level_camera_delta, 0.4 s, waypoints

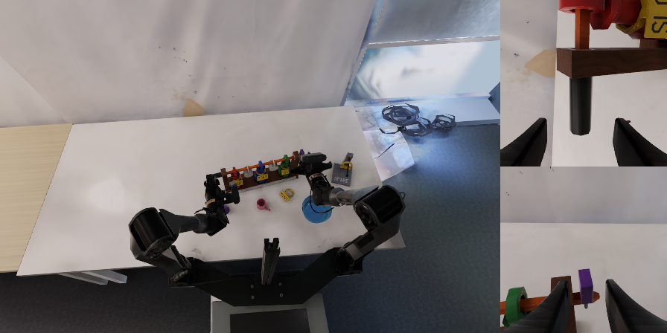R 197 870 570, -14 30 94, 99 0 14, 28. L -164 892 466, -16 44 88, 10 90 -43, 50. Camera 1031, -2 86 52, 100 3 0

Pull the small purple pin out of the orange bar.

R494508525499501500499 L500500500500500500499
